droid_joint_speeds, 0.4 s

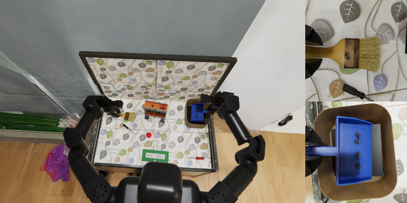R joints -75 -50 71 -75 8 28 89, 555 -349 127, 0 8 -100, 99 -10 -1, 18. L joints -72 46 -82 -57 9 0 -73, 542 317 20, -3 -30 -95, -99 10 0, 24. Camera 51 26 1262, 44 2 -90, 5 -100 0

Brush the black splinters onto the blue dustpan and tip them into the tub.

[-0.26, 0.22, 0.43, -0.11, 0.35, 0.41, 0.21, 1.00, 0.01, -0.01, 0.00, 0.00, -0.01, 0.01, 0.00, 1.00]
